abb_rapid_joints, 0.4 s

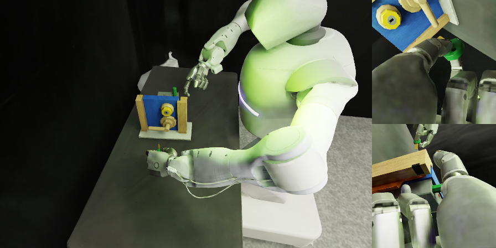R joints 80 -73 -7 123 -1 -14 -19, 373 -88 213, 1 98 -20, -42 19 89, 57, tips -57 -56 202, -55 -124 201, -29 -73 101, -9 -76 96, 11 -84 87. L joints 108 -60 -50 91 -36 -17 11, 499 212 136, 12 -75 -65, 94 29 -16, 5, tips -38 90 189, -41 105 191, -23 80 98, -2 81 92, 15 86 84. Camera 364 727 826, 4 -70 -72, -100 -5 0
T_ROB_R: MoveAbsJ [80.1,-72.6,-7.2,122.7,-0.8,-13.6,-19.2], vmax, fine, tool0;
T_ROB_R: g_MoveTo 57.3;
T_ROB_R: Set_thumb [-57.0,-56.0,201.8];
T_ROB_R: Set_index [-54.8,-123.8,200.8];
T_ROB_R: Set_middle [-29.1,-73.4,100.8];
T_ROB_R: Set_ring [-8.9,-76.5,95.9];
T_ROB_R: Set_little [10.6,-84.5,87.0];
T_ROB_L: MoveAbsJ [107.9,-59.6,-49.6,91.2,-36.5,-16.7,11.2], vmax, fine, tool0;
T_ROB_L: g_MoveTo 5.3;
T_ROB_L: Set_thumb [-38.5,89.8,189.1];
T_ROB_L: Set_index [-41.4,104.7,190.9];
T_ROB_L: Set_middle [-23.1,79.9,98.1];
T_ROB_L: Set_ring [-2.3,81.1,92.4];
T_ROB_L: Set_little [14.9,85.8,84.0];

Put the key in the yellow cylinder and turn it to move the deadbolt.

T_ROB_R: MoveAbsJ [81.2,-72.9,-7.0,123.7,-3.2,-12.8,-20.3], vmax, fine, tool0;
T_ROB_R: g_MoveTo 60.2;
T_ROB_R: Set_index [-54.7,-123.7,200.8];
T_ROB_L: MoveAbsJ [107.7,-58.1,-48.9,92.0,-36.6,-17.6,11.3], vmax, fine, tool0;
T_ROB_L: g_MoveTo 0.0;
T_ROB_L: Set_middle [-23.1,80.0,98.0];
